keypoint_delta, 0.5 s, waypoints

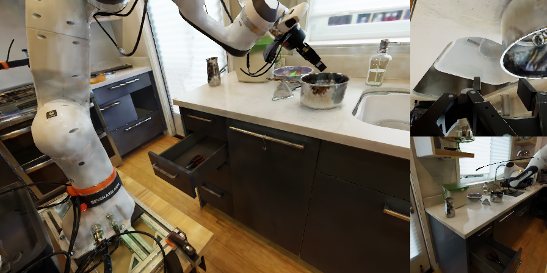R 368 196 714, 67 73 -13, 18 2 98, 46. Camera 377, -7 51 86, 99 14 0

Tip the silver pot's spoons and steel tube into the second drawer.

R541509506504498502503495511
